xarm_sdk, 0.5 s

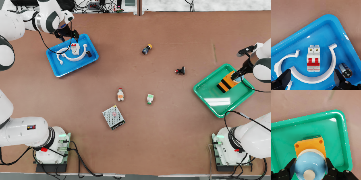R 340 -568 166, 0 1 -100, 43 -90 -1, 64. L 633 475 121, 0 0 -100, -2 -100 0, 89. Camera -76 2 1064, 35 3 -94, 1 -100 -3
right.set_servo_cartesian([340.1, -567.9, 166.0, -179.7, -0.3, 25.6])
right.set_gripper_position(610)
left.set_servo_cartesian([633.4, 474.6, 121.1, -179.7, -0.1, -1.4])
left.set_gripper_position(850)

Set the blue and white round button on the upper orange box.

right.set_servo_cartesian([342.6, -567.3, 148.8, -180.1, 0.0, 25.6])
right.set_gripper_position(231)
left.set_servo_cartesian([633.3, 474.2, 120.2, -179.6, 0.0, -1.4])
left.set_gripper_position(847)
